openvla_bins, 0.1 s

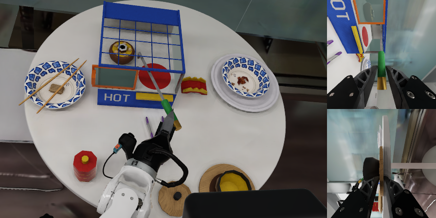R 202 298 880, -23 -85 48, -19 52 83, 8. L 20 15 809, 34 -76 55, 18 -52 -83, 18. Camera 856, 19 -52 -83

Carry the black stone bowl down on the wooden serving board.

128 128 128 128 128 128 0 126 122 132 128 126 125 0
